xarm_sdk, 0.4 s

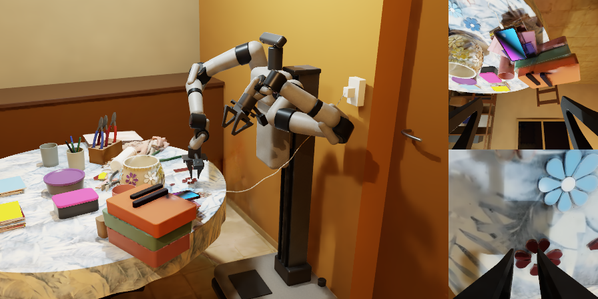R 328 -36 35, 2 -1 -100, 99 -11 2, 25. L 277 262 333, 59 1 -81, -3 100 -1, 89. Camera 797 1715 816, -31 -89 -34, -95 33 0
right.set_servo_cartesian([328.1, -36.1, 34.7, 179.1, 0.4, 83.6])
right.set_gripper_position(241)
left.set_servo_cartesian([277.0, 261.8, 332.7, -178.9, 36.4, -177.5])
left.set_gripper_position(843)

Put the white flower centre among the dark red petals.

right.set_servo_cartesian([313.7, 28.8, 33.5, 179.1, 0.1, 83.7])
right.set_gripper_position(240)
left.set_servo_cartesian([277.0, 261.9, 332.7, -178.9, 36.4, -177.5])
